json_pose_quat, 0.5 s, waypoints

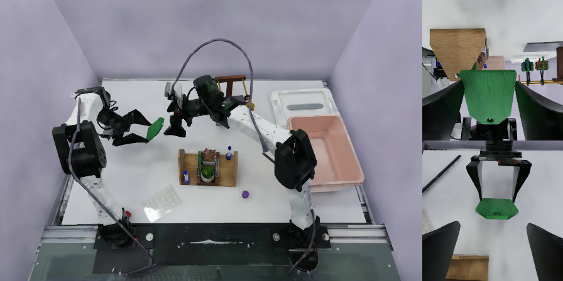R 346 152 225, 2 94 -33, 100 -2 2, 91. L 356 251 130, -2 -59 -81, 100 -4 0, 72. Camera -174 6 948, 52 0 -86, 0 -100 0
{"right": {"position": [0.346, 0.152, 0.225], "rotation": [0.400, -0.578, -0.575, -0.419], "gripper": 0.091}, "left": {"position": [0.356, 0.251, 0.130], "rotation": [0.217, 0.684, 0.659, -0.225], "gripper": 0.072}}

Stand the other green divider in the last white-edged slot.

{"right": {"position": [0.346, 0.151, 0.219], "rotation": [0.398, -0.585, -0.574, -0.412], "gripper": 0.092}, "left": {"position": [0.351, 0.245, 0.144], "rotation": [0.222, 0.681, 0.659, -0.228], "gripper": 0.031}}
